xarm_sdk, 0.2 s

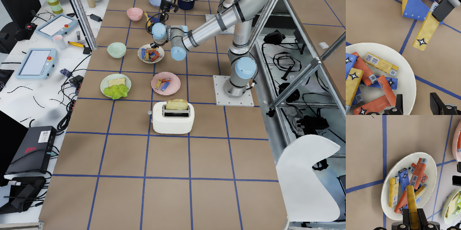R 524 -55 157, 26 61 -75, -7 78 62, 12. L 510 96 132, 0 -61 -80, -88 -37 28, 38. Camera 456 1138 999, -4 -49 -87, -100 -1 5
right.set_servo_cartesian([524.2, -54.6, 157.1, 140.3, 14.1, 173.3])
right.set_gripper_position(120)
left.set_servo_cartesian([510.2, 96.4, 131.9, 160.4, -32.4, -56.3])
left.set_gripper_position(370)

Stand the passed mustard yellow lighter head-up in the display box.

right.set_servo_cartesian([530.3, -79.6, 159.6, 144.4, 16.0, 175.9])
right.set_gripper_position(1)
left.set_servo_cartesian([503.0, 120.0, 130.6, 156.0, -24.0, -42.3])
